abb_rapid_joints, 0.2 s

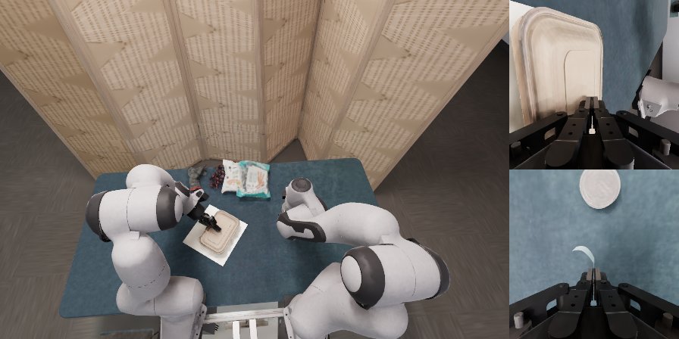R joints 47 -19 -43 -164 -26 146 -21, 341 -196 120, -1 -2 -100, 6 -100 2, 1. L joints 1 12 5 -147 -47 114 24, 320 139 84, -36 -70 -62, -26 -56 79, 1. Camera -128 -32 1223, 57 1 -82, 2 -100 1
T_ROB_R: MoveAbsJ [46.6,-19.5,-42.6,-164.1,-25.9,146.5,-21.0], vmax, fine, tool0;
T_ROB_R: g_MoveTo 1.4;
T_ROB_L: MoveAbsJ [0.6,11.7,4.8,-146.6,-47.5,114.3,23.9], vmax, fine, tool0;
T_ROB_L: g_MoveTo 1.3;

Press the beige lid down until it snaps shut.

T_ROB_R: MoveAbsJ [51.6,-16.9,-40.8,-163.7,-21.2,149.2,-17.2], vmax, fine, tool0;
T_ROB_R: g_MoveTo 0.3;
T_ROB_L: MoveAbsJ [1.0,14.4,4.6,-145.0,-48.1,114.3,26.5], vmax, fine, tool0;
T_ROB_L: g_MoveTo 0.0;
